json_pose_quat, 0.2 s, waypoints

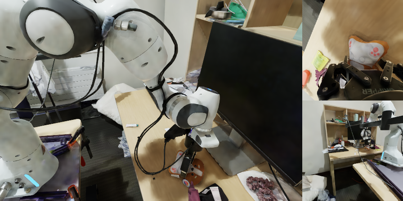R 553 -165 22, -23 -19 -95, 72 63 -30, 88. Camera 296 -464 635, 26 77 -58, 95 -33 0
{"arm": {"position": [0.553, -0.165, 0.022], "rotation": [0.065, -0.411, -0.899, 0.135], "gripper": 0.088}}

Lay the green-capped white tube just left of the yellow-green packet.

{"arm": {"position": [0.559, -0.159, 0.049], "rotation": [0.064, -0.411, -0.900, 0.134]}}
